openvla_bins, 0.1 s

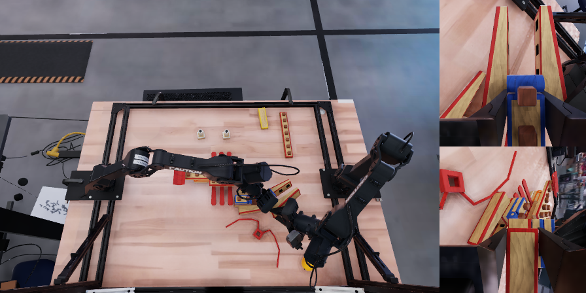R 188 228 882, -75 -14 64, -39 -70 -60, 31. L 168 178 905, 65 48 59, 38 46 -80, 31. Camera 1024, 0 -42 -91

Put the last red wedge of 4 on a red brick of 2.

128 127 130 128 128 128 0 128 128 128 128 128 128 0
